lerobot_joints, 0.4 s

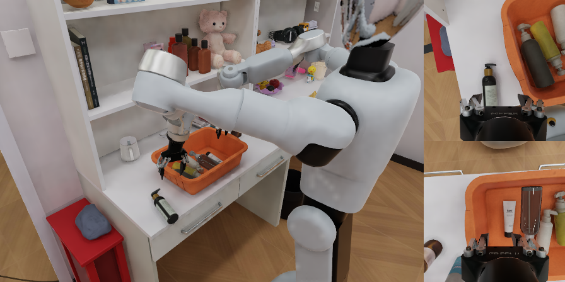R joints 27 56 -78 89 -17 25 -67, 541 -162 142, 16 -2 -99, 15 99 0, 46. L joints -46 -52 106 -98 -149 42 -43, 503 200 148, 18 7 -98, -33 -93 -13, 74. Camera -159 778 835, 54 -66 -53, -78 -63 0
{"right_j1.pos": 26.8, "right_j2.pos": 55.5, "right_j3.pos": -78.3, "right_j4.pos": 88.9, "right_j5.pos": -16.7, "right_j6.pos": 25.1, "right_j7.pos": -66.9, "right_grip.pos": 45, "left_j1.pos": -45.7, "left_j2.pos": -52.3, "left_j3.pos": 105.6, "left_j4.pos": -98.3, "left_j5.pos": -148.8, "left_j6.pos": 41.5, "left_j7.pos": -42.6, "left_grip.pos": 73}

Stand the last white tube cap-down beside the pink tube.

{"right_j1.pos": 25.9, "right_j2.pos": 58.3, "right_j3.pos": -78.0, "right_j4.pos": 85.9, "right_j5.pos": -15.5, "right_j6.pos": 25.6, "right_j7.pos": -67.1, "right_grip.pos": 46, "left_j1.pos": -50.7, "left_j2.pos": -58.9, "left_j3.pos": 117.2, "left_j4.pos": -95.6, "left_j5.pos": -150.9, "left_j6.pos": 41.6, "left_j7.pos": -33.4, "left_grip.pos": 73}
